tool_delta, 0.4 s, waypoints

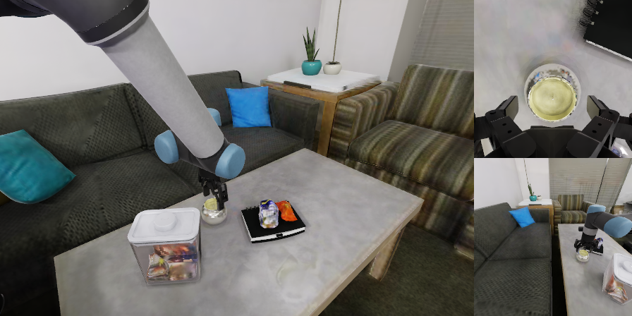R -87 505 637, 0 100 0, 57 0 -82, 85. Camera 576, -1 48 88, 100 2 0

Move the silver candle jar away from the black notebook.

R506498406500500500501
